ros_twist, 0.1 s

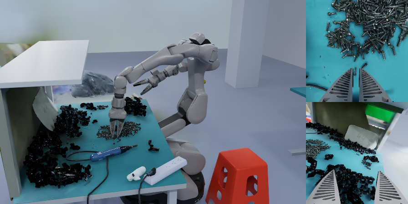R 352 -256 154, 91 1 -41, 14 -95 28, 119. L 659 239 48, 14 1 -99, -97 19 -14, 17. Camera 987 1732 810, -34 -88 -34, -93 36 0

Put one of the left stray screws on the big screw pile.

right_twist: {linear: {x: 0.000, y: 0.000, z: 0.000}, angular: {x: 0.00, y: 0.00, z: 0.00}}
right_gripper: {position: 0.119}
left_twist: {linear: {x: 0.021, y: 0.022, z: 0.000}, angular: {x: 0.05, y: -0.04, z: -0.17}}
left_gripper: {position: 0.019}
